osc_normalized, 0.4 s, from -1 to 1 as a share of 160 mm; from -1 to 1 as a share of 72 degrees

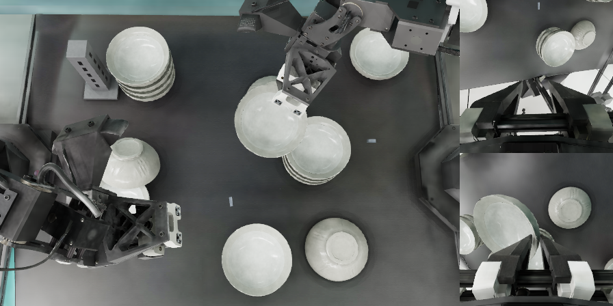R 106 -84 192, -13 29 -95, 90 -36 -23, 10. L -136 103 264, -6 -35 -94, 13 -93 34, 37. Camera -162 -4 799, 26 1 -96, 1 -100 -1

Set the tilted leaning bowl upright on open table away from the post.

[-0.124, 0.207, -0.485, -0.104, 0.129, -0.043, 1.00, 0.000, 0.000, 0.000, 0.000, 0.000, 0.000, -0.19]
